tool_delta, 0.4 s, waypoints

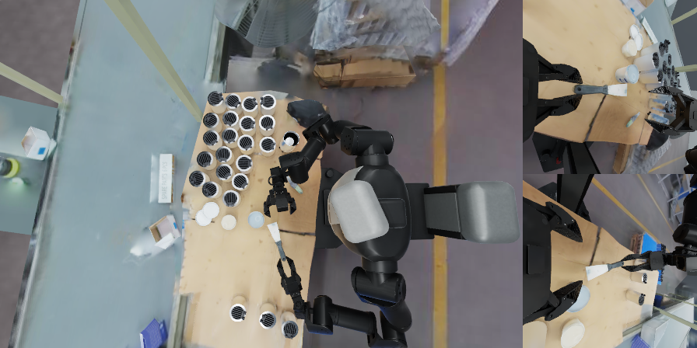R 91 1214 -55, 10 74 -67, -99 0 -14, 92. L 110 1273 -267, -20 73 65, 95 -2 32, 25. Camera 1425, 0 99 12, 100 0 0

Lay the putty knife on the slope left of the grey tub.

R500500500500500500501 L458461503529505456481
